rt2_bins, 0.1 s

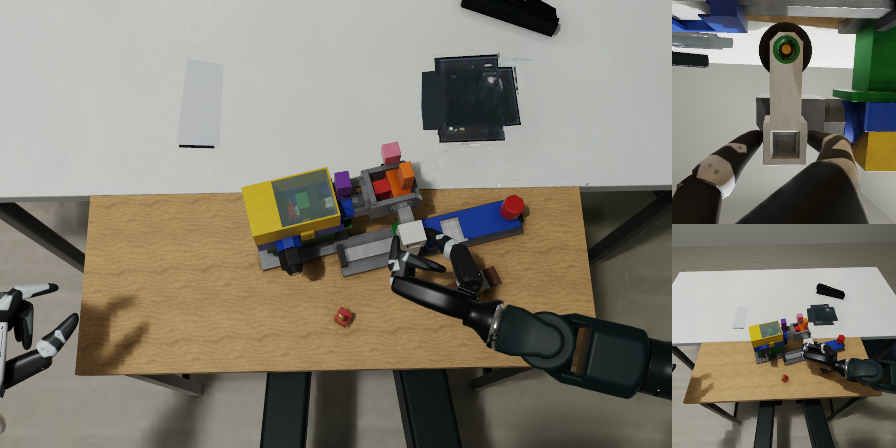R 440 -57 119, 92 27 -27, -28 96 -1, 32, tips 8 71 188, 24 122 187, 7 87 132, -14 98 127, -34 112 121. L 323 350 228, 56 -83 -1, 70 47 54, 32, tips 10 99 184, 0 138 196, 15 94 146, 37 102 140, 57 114 131. Camera 180 39 1017, 29 0 -96, 1 -100 0

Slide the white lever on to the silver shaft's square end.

0 130 129 128 128 128 128 255 128 128 128 128 128 128 128 128 128 128 128 128 128 128 128 128 128 128 128 128 128 158 128 128 128 128 128 128 128 128 128 128 128 128 128 128 128
